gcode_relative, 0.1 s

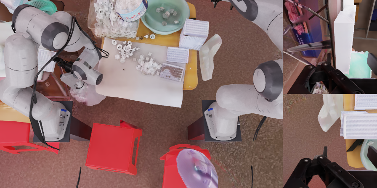R 448 -417 341, -1 0 -100, 17 99 0, 74. L 327 499 0, 45 86 -26, 10 24 97, 68. Camera -246 -28 1251, 28 0 -96, -1 -100 0

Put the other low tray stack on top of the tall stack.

T1 G91 G1 X0.0 Y0.0 Z0.0 A0.0 B0.0 C0.0 S73.5
T2 G91 G1 X0.9 Y1.7 Z-0.7 A0.0 B0.0 C0.0 S68.3
